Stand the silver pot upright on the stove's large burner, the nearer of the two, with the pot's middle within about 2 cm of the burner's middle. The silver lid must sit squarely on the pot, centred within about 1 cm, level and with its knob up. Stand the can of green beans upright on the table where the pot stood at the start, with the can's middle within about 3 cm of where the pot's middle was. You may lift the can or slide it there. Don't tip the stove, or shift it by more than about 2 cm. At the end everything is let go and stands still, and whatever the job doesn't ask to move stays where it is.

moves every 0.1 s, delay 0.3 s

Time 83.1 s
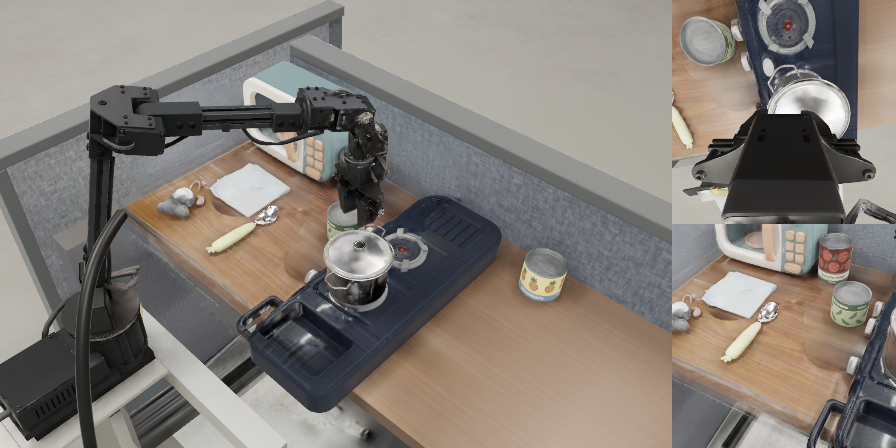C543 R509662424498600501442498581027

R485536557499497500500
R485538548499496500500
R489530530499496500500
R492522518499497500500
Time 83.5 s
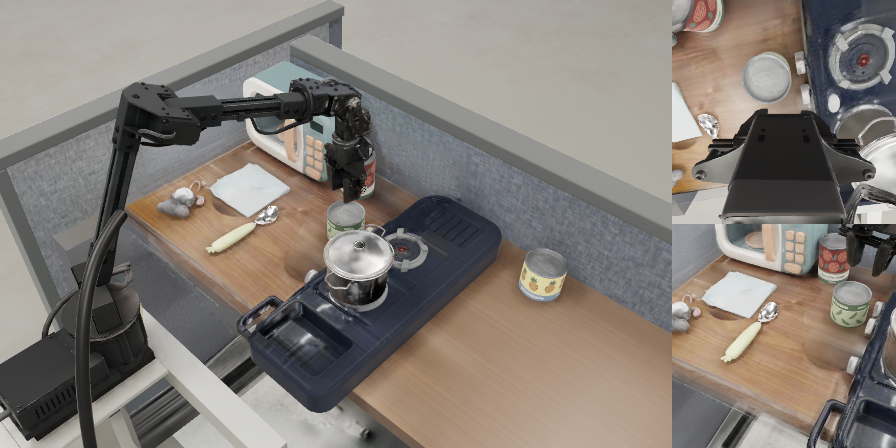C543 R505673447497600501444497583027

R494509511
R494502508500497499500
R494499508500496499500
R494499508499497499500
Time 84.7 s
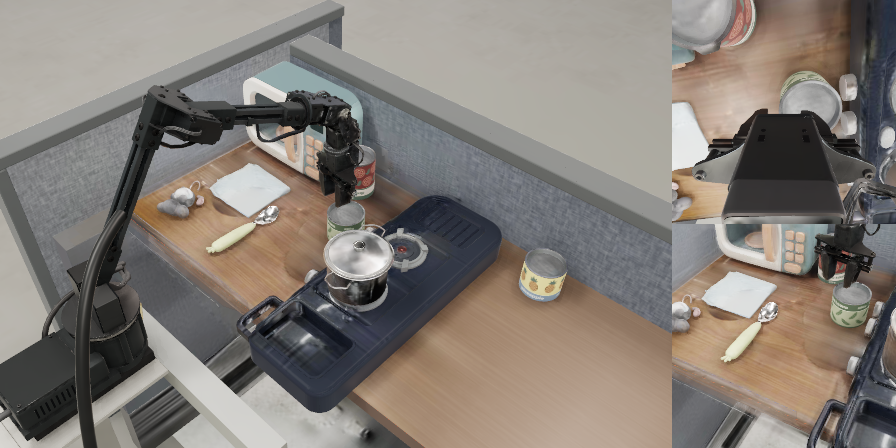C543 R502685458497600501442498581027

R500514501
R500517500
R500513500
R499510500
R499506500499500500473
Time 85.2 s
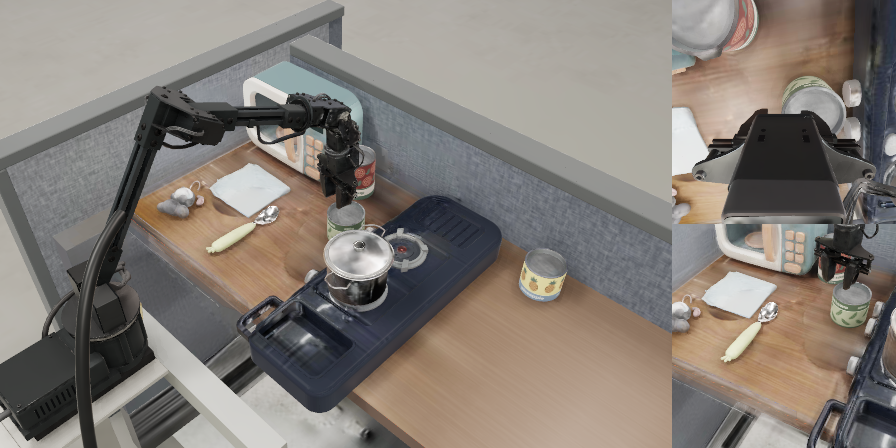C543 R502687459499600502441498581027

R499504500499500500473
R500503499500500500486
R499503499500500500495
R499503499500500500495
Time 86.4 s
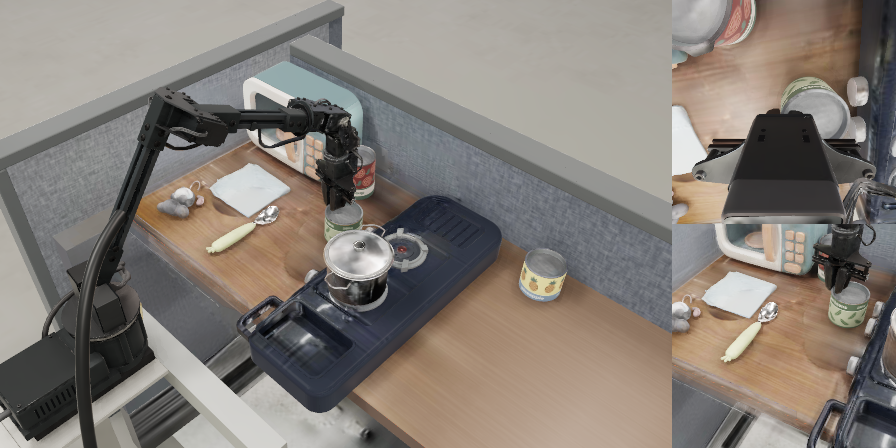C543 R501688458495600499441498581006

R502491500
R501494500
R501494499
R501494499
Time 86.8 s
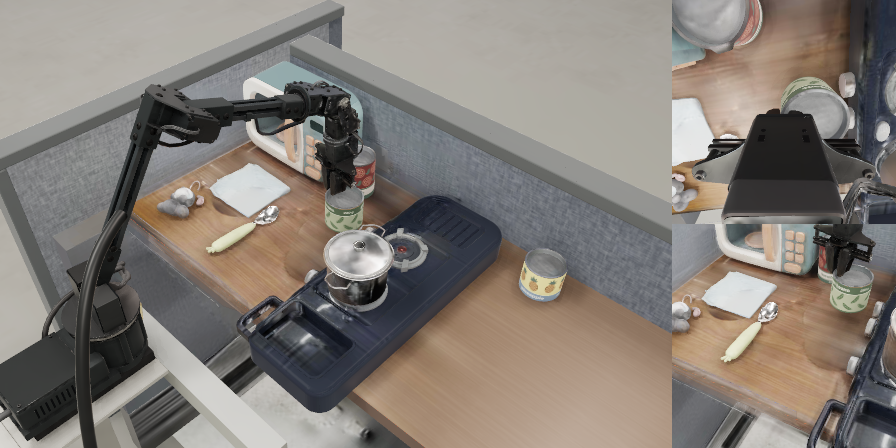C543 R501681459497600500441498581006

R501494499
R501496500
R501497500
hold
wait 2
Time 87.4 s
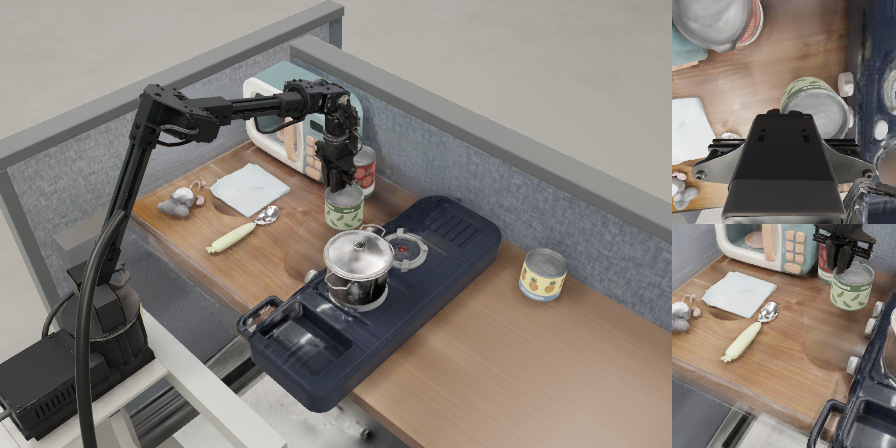C543 R501680459497600500441498581006

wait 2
R495494494
R489487488
R475488474
R464493462
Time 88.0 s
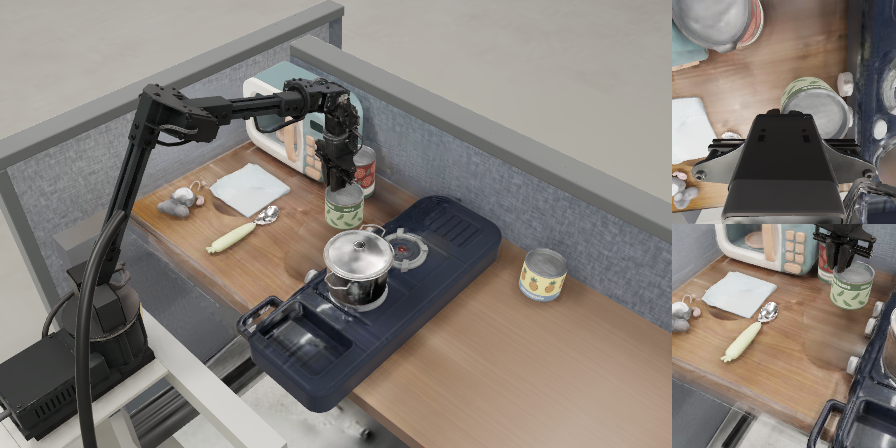C543 R501679459498600501441498581006

R468515466
R477533475
R489538484
R495533491
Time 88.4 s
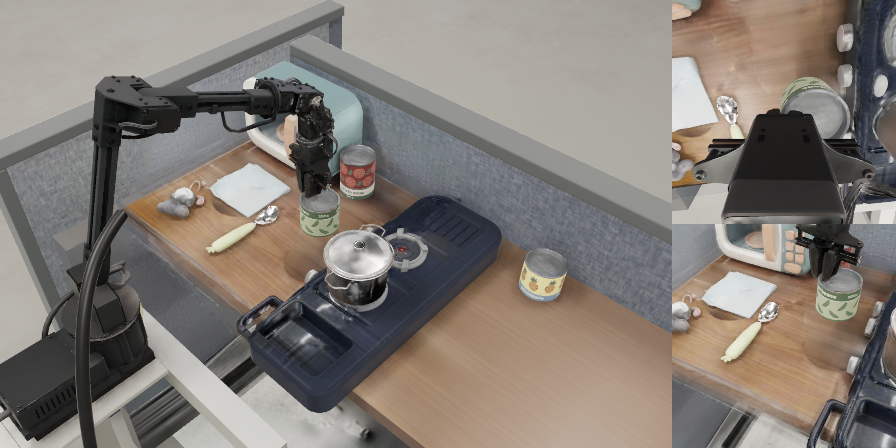C543 R490676449498600500440499580006

R501523497
R501517497
R500510497499501500514
R500505497500500500514
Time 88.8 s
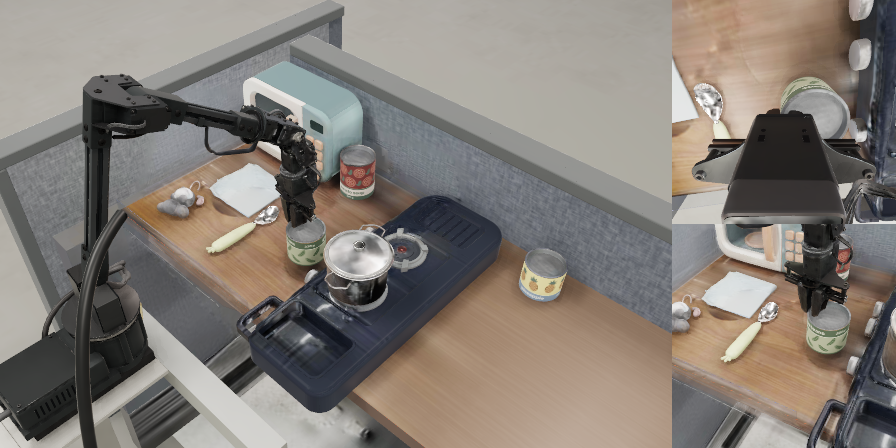C543 R486687445499600501440499580006

R501504498500501500511
R502504497
R501503498
R501503498
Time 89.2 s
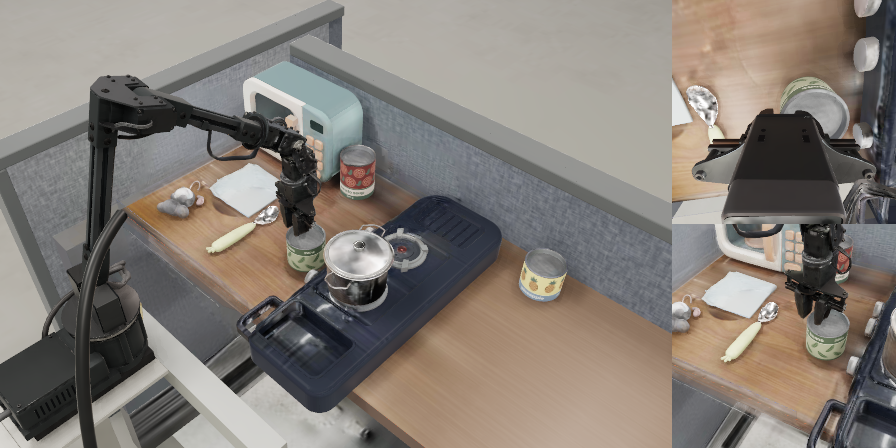C543 R486689444499600500440499580017

R500503499
R501502499
R500502499
R500501499
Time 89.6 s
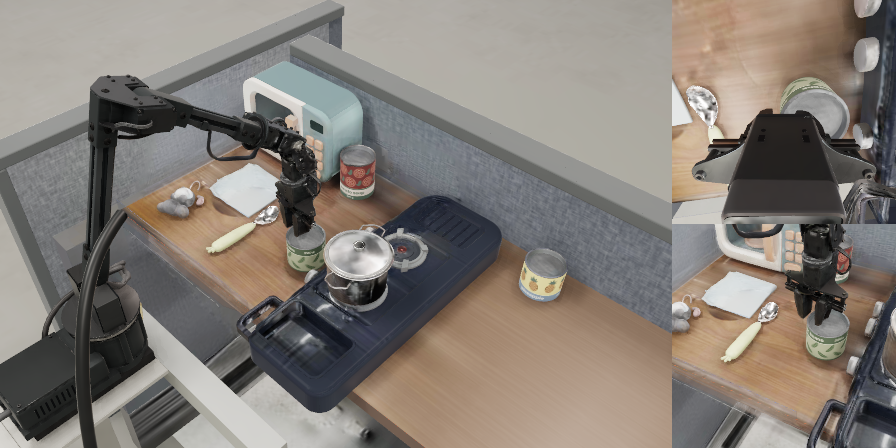C543 R486689445499600501440499580018

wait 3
R501493500
R501485500
R496470495
R490457491
R485459486502500499527
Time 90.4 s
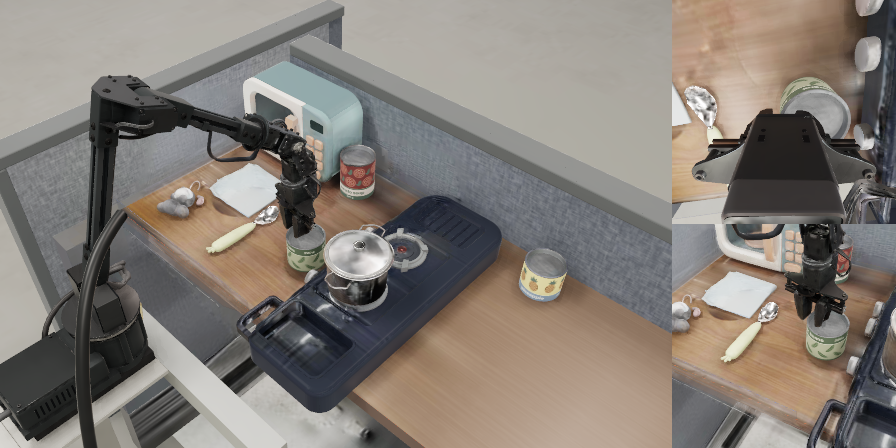C543 R486690444498600500440499580018

R481470481502500499527
R482483482500501500516
R488489486
R494494492
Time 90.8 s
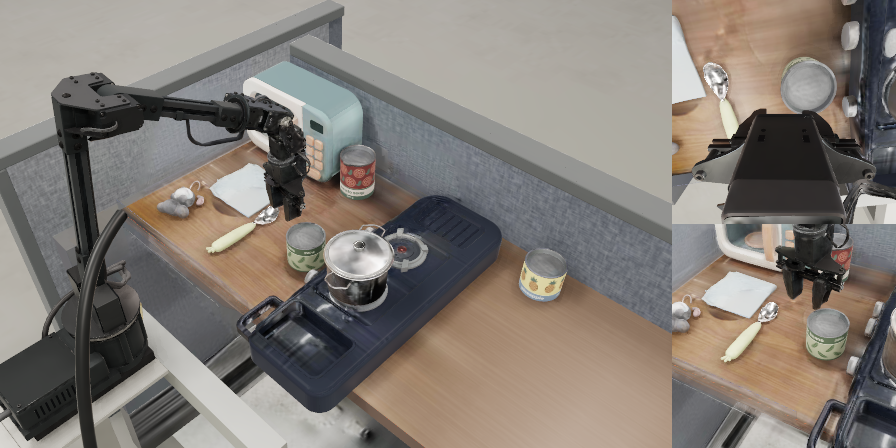C543 R481677441499600500439499580036

R498496496
R500497498
R500498498
R500498498
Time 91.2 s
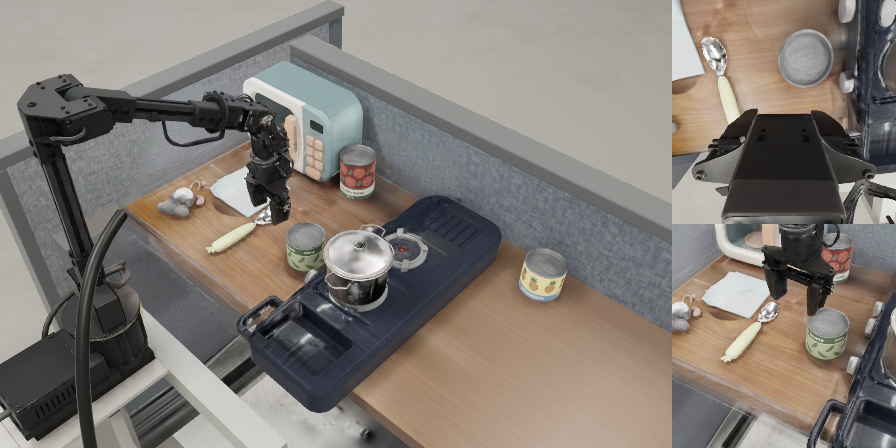C543 R477674437499600500439499580045

R500498497
R501498498
hold
hold
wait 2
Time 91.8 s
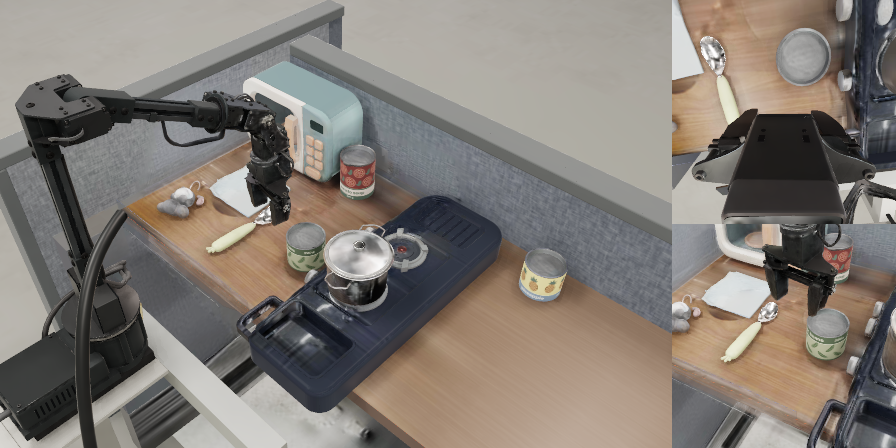C543 R477673436499600500440500580045

hold
hold
hold
hold
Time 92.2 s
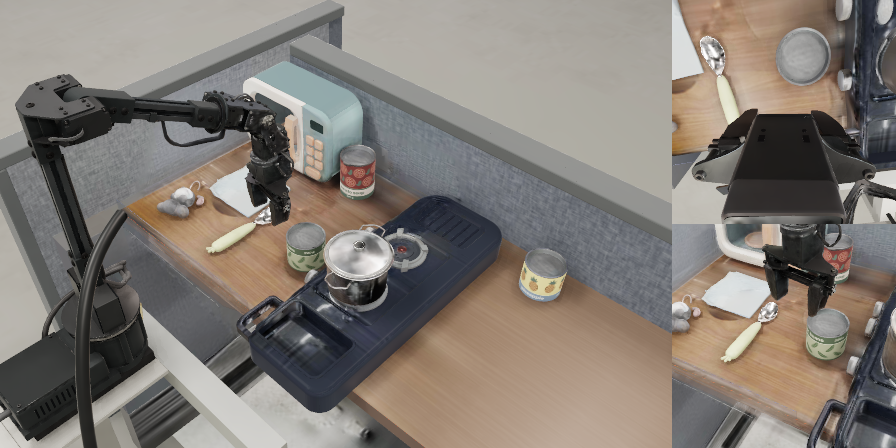C543 R477673436499600500440499580045

hold
hold
hold
hold
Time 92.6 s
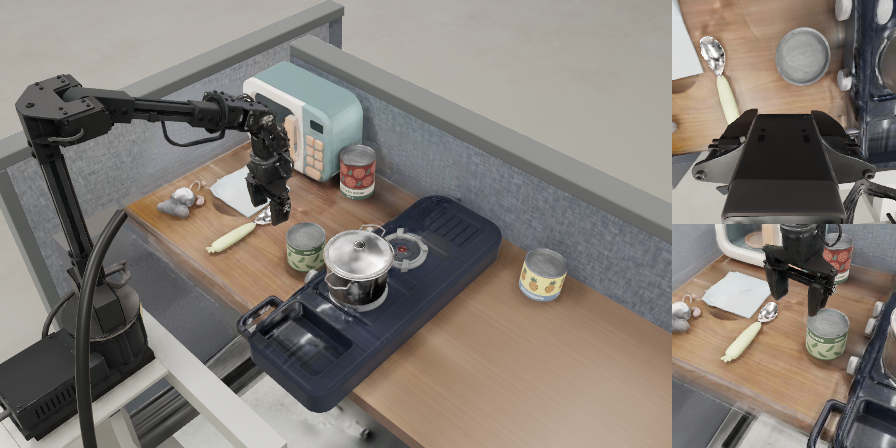C543 R477673436499600500440499580045

hold
hold
hold
hold
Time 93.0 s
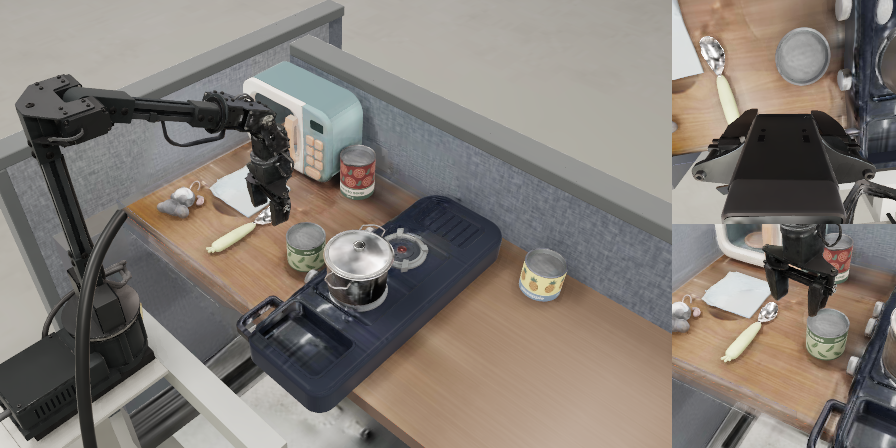C543 R477673436499600500440499580045

done
